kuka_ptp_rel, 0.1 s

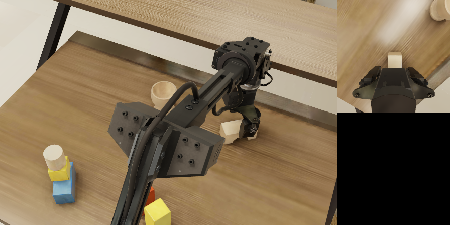R joints -3 40 -24 1 74 -133, 437 -31 48, -1 -1 -100, 78 63 -2, 49. Camera -26 -114 604, 58 28 -76, 44 -90 0

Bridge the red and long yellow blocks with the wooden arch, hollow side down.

PTP_REL {A1 -0.01, A2 0.57, A3 0.25, A4 0.01, A5 -0.80, A6 -0.05}
GRIP(50.6)
